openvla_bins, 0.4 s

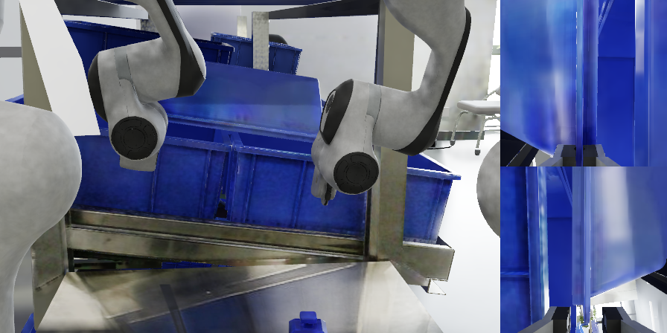R 149 -51 1151, -4 -22 97, 15 -97 -21, 23. L -203 -106 1141, -10 -23 97, -15 97 21, 5. Camera 451, 0 -97 -24

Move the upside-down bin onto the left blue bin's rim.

126 127 134 128 128 128 81 128 128 128 128 128 128 0
